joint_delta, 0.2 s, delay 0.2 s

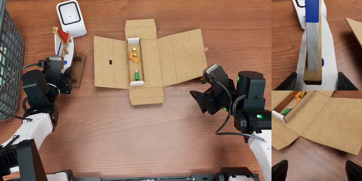R joints -2 61 38 -28 -26 -27, 292 -181 153, 60 43 -67, 58 -82 0, 69. L joints 13 87 30 24 16 11, 389 275 100, 85 -12 -51, -14 -99 1, 44. Camera 31 32 901, 32 -1 -95, -3 -100 0

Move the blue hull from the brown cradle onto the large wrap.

R500500500500500500499 L498489508506506497485
